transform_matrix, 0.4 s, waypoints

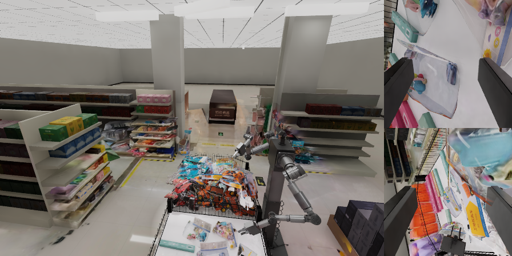R 471 -7 560, 61 59 -53, -31 -43 -85, 45. L 430 651 171, 81 0 -59, -56 -30 -77, 44. Camera 668 1935 1596, 14 -93 -34, -99 -15 0
right matrix: 0.727 -0.310 0.613 0.471 -0.682 -0.435 0.588 -0.007 0.085 -0.845 -0.527 0.560; gripper: 0.045
left matrix: 0.180 -0.565 0.805 0.430 -0.954 -0.298 0.004 0.651 0.238 -0.769 -0.593 0.171; gripper: 0.044

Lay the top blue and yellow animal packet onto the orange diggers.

right matrix: 0.729 -0.307 0.612 0.463 -0.680 -0.429 0.595 -0.014 0.080 -0.850 -0.521 0.583
left matrix: 0.180 -0.564 0.806 0.430 -0.954 -0.299 0.004 0.651 0.239 -0.770 -0.592 0.171; gripper: 0.045
